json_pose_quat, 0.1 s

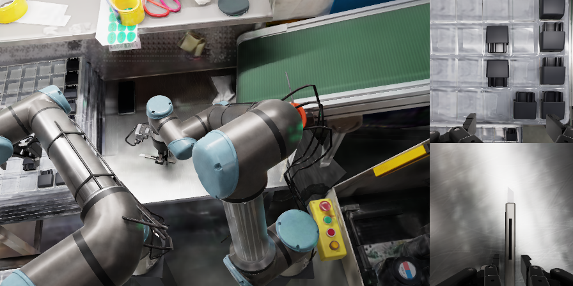R 326 166 18, 1 5 -100, 98 -21 0, 31. L 174 539 247, 0 0 -100, 13 -99 0, 88. Camera -324 -17 1190, 52 1 -85, 1 -100 0
{"right": {"position": [0.326, 0.166, 0.018], "rotation": [0.014, -0.778, -0.627, -0.020], "gripper": 0.031}, "left": {"position": [0.174, 0.539, 0.247], "rotation": [0.002, 0.998, 0.067, 0.002], "gripper": 0.088}}

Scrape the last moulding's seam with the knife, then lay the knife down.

{"right": {"position": [0.326, 0.166, 0.019], "rotation": [0.012, -0.779, -0.627, -0.018], "gripper": 0.032}}
